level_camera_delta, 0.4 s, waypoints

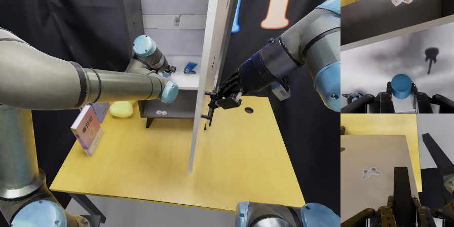R 121 366 391, -55 81 19, -33 0 -94, 32. L -25 554 810, 23 76 60, -93 0 36, 30. Camera 914, -1 73 69, 100 1 0

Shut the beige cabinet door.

R500500500500500500469 L500504500499500501522
